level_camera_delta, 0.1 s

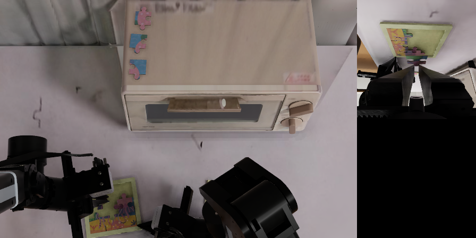R -66 1100 262, -92 34 19, -21 0 -98, 0. L -144 1053 304, 63 77 14, -21 0 98, 7. Camera 1112, 0 91 41, 100 0 0

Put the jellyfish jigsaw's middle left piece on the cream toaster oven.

R500500500 L520456523499478500493
